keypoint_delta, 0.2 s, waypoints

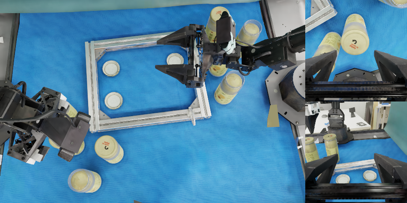R 16 570 316, -100 0 7, 7 1 100, 62. L -239 602 128, 0 100 -1, -34 -1 -94, 62. Camera 784, -1 95 32, 100 1 0

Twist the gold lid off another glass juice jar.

R496502500499500496501500504 L500515500499500496501500504
